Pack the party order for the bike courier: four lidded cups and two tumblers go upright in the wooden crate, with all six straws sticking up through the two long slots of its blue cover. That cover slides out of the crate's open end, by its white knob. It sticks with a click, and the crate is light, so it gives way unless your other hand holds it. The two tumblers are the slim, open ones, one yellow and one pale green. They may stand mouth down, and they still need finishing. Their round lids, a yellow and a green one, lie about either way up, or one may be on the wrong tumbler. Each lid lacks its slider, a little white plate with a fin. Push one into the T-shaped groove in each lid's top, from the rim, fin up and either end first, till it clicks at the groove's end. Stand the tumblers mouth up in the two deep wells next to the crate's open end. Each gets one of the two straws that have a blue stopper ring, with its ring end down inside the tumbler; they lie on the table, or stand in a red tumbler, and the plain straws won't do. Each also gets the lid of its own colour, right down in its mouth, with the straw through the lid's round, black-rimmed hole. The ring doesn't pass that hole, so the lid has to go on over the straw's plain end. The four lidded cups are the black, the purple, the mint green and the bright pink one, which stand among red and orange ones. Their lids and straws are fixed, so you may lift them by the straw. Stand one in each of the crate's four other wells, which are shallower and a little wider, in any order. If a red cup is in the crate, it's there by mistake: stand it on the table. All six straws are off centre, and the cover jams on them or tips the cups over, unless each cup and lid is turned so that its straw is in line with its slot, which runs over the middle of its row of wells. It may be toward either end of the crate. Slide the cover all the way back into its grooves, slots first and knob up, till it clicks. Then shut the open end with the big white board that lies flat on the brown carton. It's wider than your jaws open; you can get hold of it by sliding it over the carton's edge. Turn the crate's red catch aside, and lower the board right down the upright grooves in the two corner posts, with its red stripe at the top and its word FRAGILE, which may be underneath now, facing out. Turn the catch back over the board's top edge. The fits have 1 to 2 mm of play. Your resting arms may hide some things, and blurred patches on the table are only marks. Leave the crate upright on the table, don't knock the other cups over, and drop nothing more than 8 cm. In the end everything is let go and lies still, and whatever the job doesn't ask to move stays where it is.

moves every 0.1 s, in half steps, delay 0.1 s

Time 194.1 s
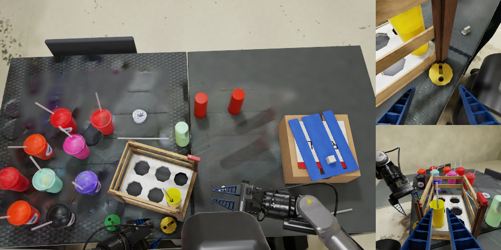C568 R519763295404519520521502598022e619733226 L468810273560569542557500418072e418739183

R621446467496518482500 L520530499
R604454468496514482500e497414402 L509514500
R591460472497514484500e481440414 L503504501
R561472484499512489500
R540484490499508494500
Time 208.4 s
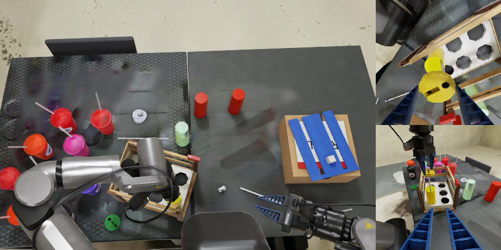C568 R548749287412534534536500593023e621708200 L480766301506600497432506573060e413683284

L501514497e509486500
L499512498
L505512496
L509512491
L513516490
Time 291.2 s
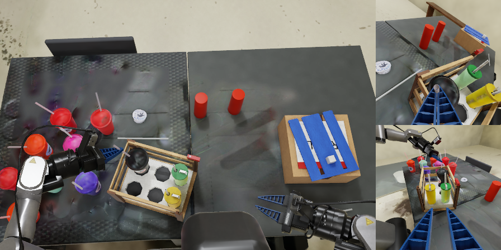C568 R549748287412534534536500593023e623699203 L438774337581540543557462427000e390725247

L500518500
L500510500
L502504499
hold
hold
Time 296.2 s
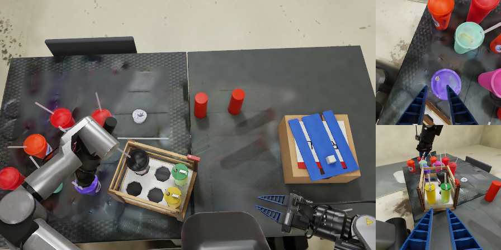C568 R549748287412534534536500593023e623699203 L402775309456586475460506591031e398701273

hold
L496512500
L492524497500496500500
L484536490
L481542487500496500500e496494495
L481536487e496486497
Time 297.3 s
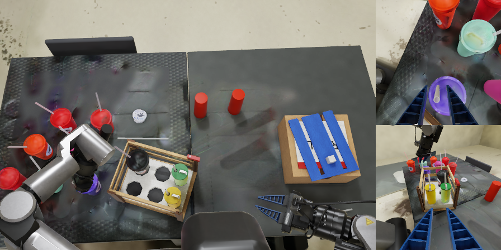C568 R549748287412534534536500593023e623699203 L398785307457586473457506590031e397701271

L498500501500500500469
L500502500500502500469
L500502500500502500482
L500502500500500500495
L499502498500500500495
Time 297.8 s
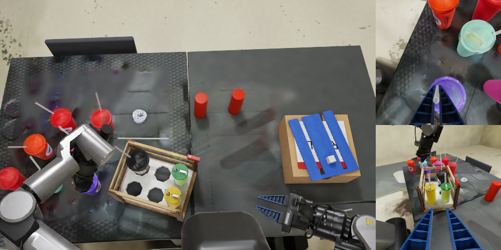C568 R549748287412534534536500593023e623699203 L398785307457586474457506590006e397701271

L499502498500500500495
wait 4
L500488500
L500476500
L502446504500504500495
L503424505500508500495
L509412518502528499495e499442494
L517410527502546499495e500436491
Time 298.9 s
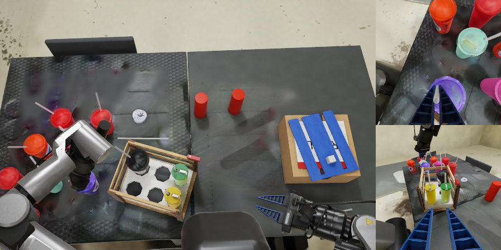C568 R549748287412534534536500593023e623699203 L398776306456586474459507591005e396697270

L527402538503556501495
L534396544501558502495
L545394547503560501495
L551396547504560498495
L565408538504558498495
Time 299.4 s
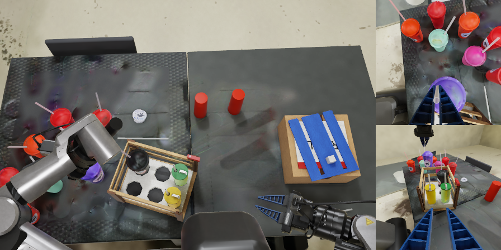C568 R549748287412534534536500593023e623699203 L405752315449586497508508599005e397684269

L575418533504554498495e521450503
L601444527502554499495e533454518
L618462524503552501495
L629478520501550502495
L632484521503548501495
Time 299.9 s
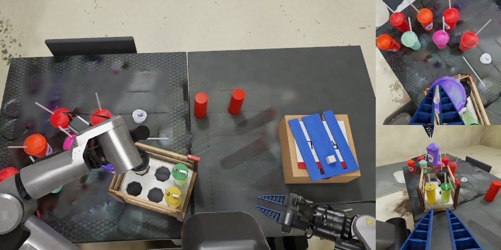C568 R549748287412534534536500593023e623699203 L431735323456587524559507581005e405674273

L629494520502546499495
L623500521500546500495e564478536
L593512518501540502495e548478521
L561524513503532501495
L529544506501518502495
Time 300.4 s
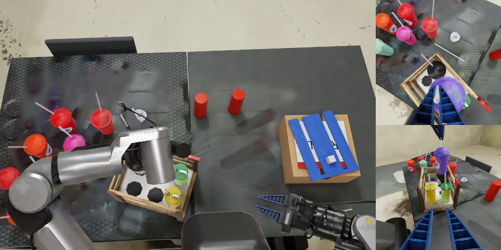C568 R549748287412534534536500593023e623699203 L460737328469587540585506552005e418671283

L509560500498506501495
L501570497
L499570498e507516510
L499570498e508516512
L498566501
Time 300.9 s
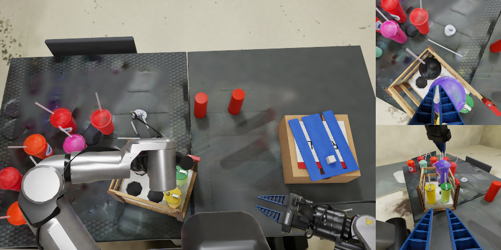C568 R549748287412534534536500593023e623699203 L463751328472587541588506548005e420676286

L499552498
L499536498
L501516502
L500504500
hold
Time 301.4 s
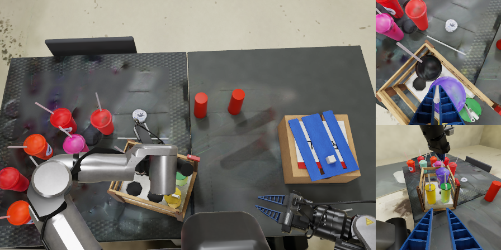C568 R549748287412534534536500593023e623699203 L462763328471587541588507547006e421681288

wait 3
L504510503504500498495
L505524502505498497495
L503546496
L501556497
L503546501
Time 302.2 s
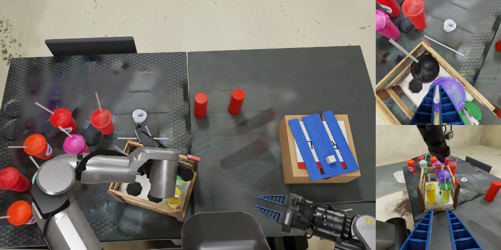C568 R549748287412534534536500593023e623699203 L463769329472586543588504548006e422684289

L506530504
L504512505
L501504502
L500508500
L500514500
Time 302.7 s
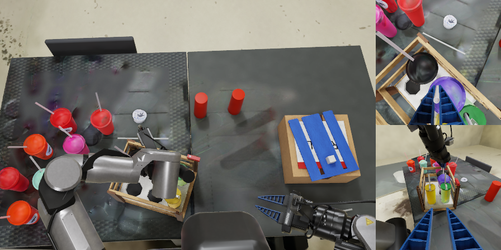C568 R549748287412534534536500593023e623699203 L464774329472586543587505548006e423688291

L500518500
L500518500
L500512500
L500504500
hold
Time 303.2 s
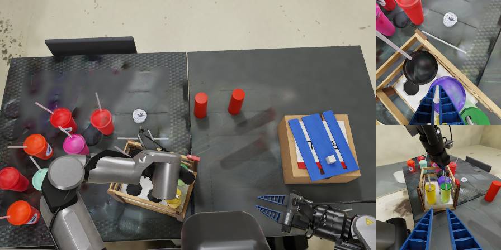C568 R549748287412534534536500593023e623699203 L464777329472586542588505548006e424689291

hold
hold
L500500500500500500527
L500500500500500500527
L500500500500500500520
hold
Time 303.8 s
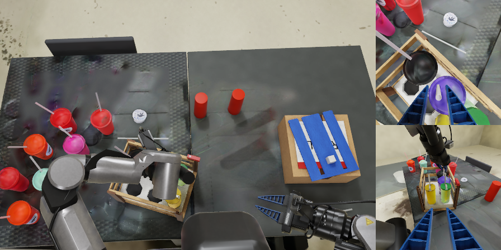C568 R549748287412534534536500593023e623699203 L464777329472586542587505548029e424689291

hold
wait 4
L501488497
L504478494
L508454489
L511436486
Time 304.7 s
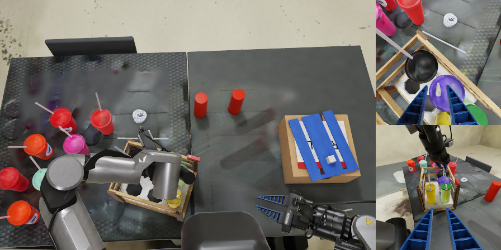C568 R549748287412534534536500593023e623699203 L464774328472586542587505548031e423687291

L499430498502498499500
L486436507503498496500
L452454521502496495500
L427472528502494495500
L399492535502490495500
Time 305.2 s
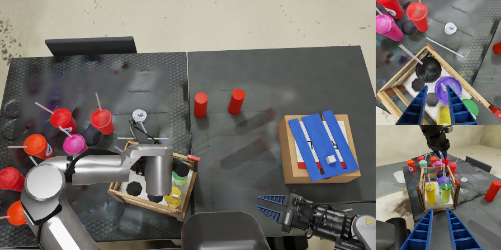C568 R549748287412534534536500593023e623699203 L461761329473586543587503549031e418680286

L386506541502490495500
L375518540500488496500e428526441
L375522540500490496500e437528446
L379528538502490495500
L379528538504490494500
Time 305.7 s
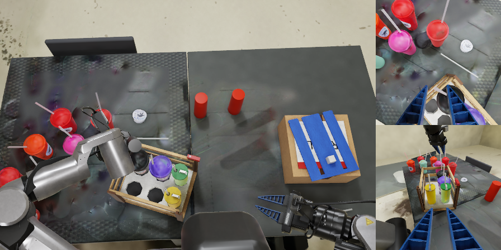C568 R549748287412534534536500593023e623699203 L433762339474587542584498555031e400683272

L377532534502490495500
L374534533503488496500
L378534532503488496500
L377534530503490496500e484532485
L394530524504492498500e489534490
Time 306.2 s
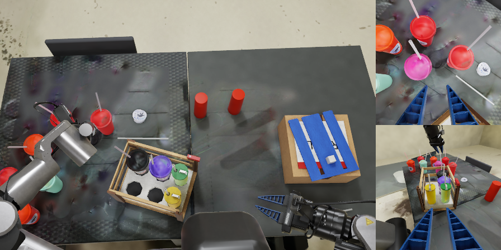C568 R549748287412534534536500593023e623699203 L399770351475587543579492561031e393687264

L411528518504492498500
L446520512
L466512507501496497500
L487506504
L494502501
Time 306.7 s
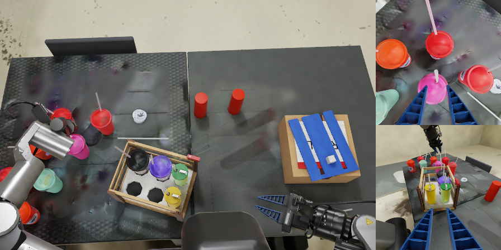C568 R549748287412534534536500593023e623699203 L383775355475586544576490564031e392692263

hold
hold
L497510508500498500500
L494522516500496500500
L492534520
L487540519
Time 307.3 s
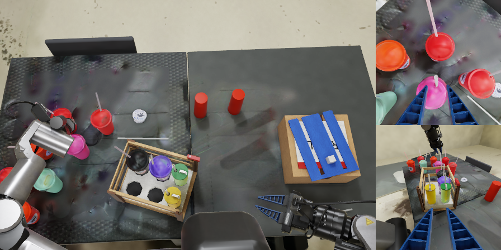C568 R549748287412534534536500593023e623699203 L382777357474586544575489565031e393694265

L487538515
L490532511
L494518505
L497506499
hold
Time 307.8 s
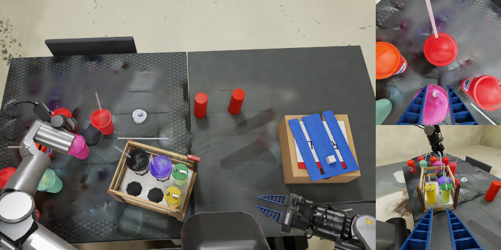C568 R549748287412534534536500593023e623699203 L379785361474586544575489566031e396699270

hold
L499500498500498500469
L499500498500498500469
L500500500500500500482
hold
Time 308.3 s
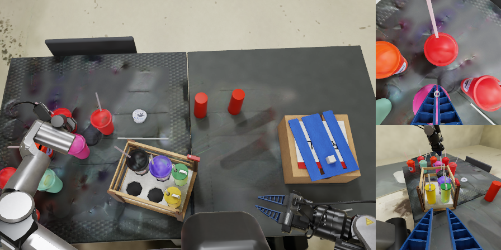C568 R549748287412534534536500593023e623699203 L379785361474586544574489566001e396699270

hold
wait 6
L500488500
L500474500
L500448500501504502500
L504430500501508502500
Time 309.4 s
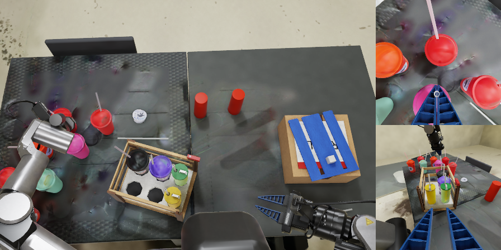C568 R549748287412534534536500593023e623699203 L379781360474586543574489566000e395697268

L521424499500528500500
L538430495500546500500
L552436488502554499500
L563438483502558499500
L572442479502558499500
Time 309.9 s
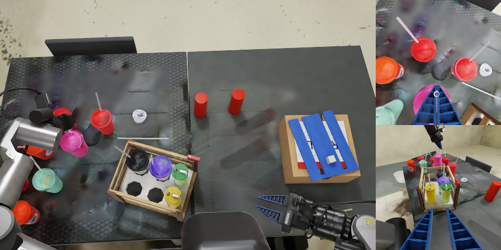C568 R549748287412534534536500593023e623699203 L389764358491586550593490535000e391689261

L577446475502558499500
L578448469500558500500e491494476
L578448467500558500500e494498483
L581448461499558498500
L581450457497558499500
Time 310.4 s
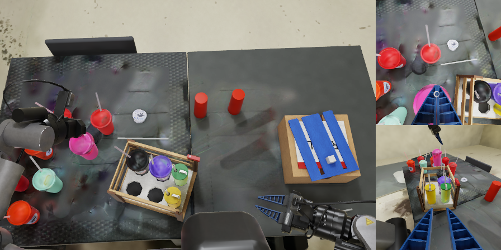C568 R549748287412534534536500593023e623699203 L409751350519586547597490479000e389685255

L583448447497558499500
L587448441499558498500
L590450433500558500500
L597454429500558500500
L604464430502556499500
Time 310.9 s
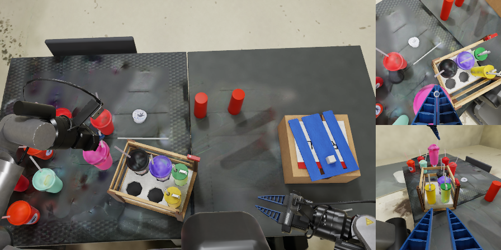C568 R549748287412534534536500593023e623699203 L432738334541587528573488432000e389683254

L609474431504554498500e503514516
L611484425502552499500e505522524
L609492426502552499500
L604500426502552499500
L601504428502554499500
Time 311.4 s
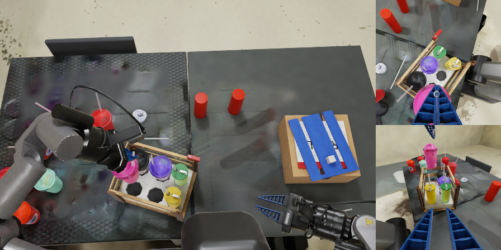C568 R549748287412534534536500593023e623699203 L460734316551586507532489406000e391686259

L575518444500548500500
L552530460500540500500e523538544
L525552479501522502500e509542524
L509564491500508500500
L501570497
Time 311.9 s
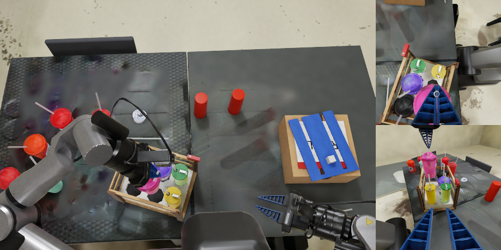C568 R549748287412534534536500593023e623699203 L475741305551586491500490401000e395693268

L499574498
L500574496
L500572496
L498556496
L498540496e499530498
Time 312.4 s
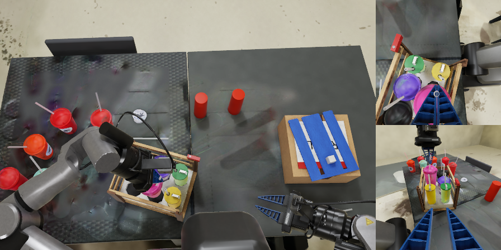C568 R549748287412534534536500593023e623699203 L475759305551586491500490401001e394700267

L499518498e500522500
L501506497
hold
hold
hold
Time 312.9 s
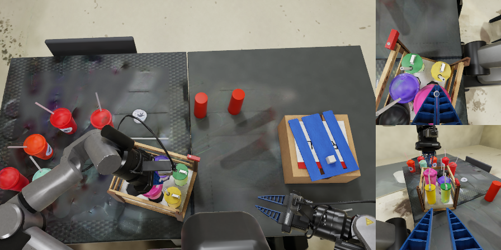C568 R549748287412534534536500593023e623699203 L475763305551586491500489401001e394704267

hold
L502504499504496503500
L502508499506492504500
L499526498504494503500
L498542496
L500546496
L500544496
